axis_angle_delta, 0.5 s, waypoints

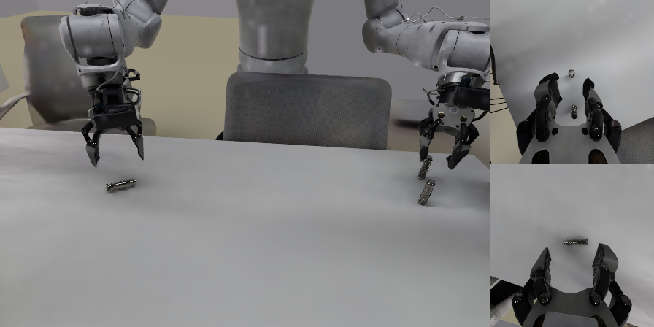R 484 -296 66, 37 17 -91, 44 -90 1, 84. L 449 350 93, 65 -28 -71, -39 -92 0, 42. Camera 992 -5 417, -83 -5 -55, -8 100 2

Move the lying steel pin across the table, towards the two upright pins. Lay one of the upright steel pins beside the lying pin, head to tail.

right position: 0.4 -1.0 -1.7; rotation: -0.32 0.82 0.48 4.8; gripper: 8.3
left position: -0.1 0.3 -0.3; rotation: 0.33 0.79 -0.51 3.2; gripper: 4.2
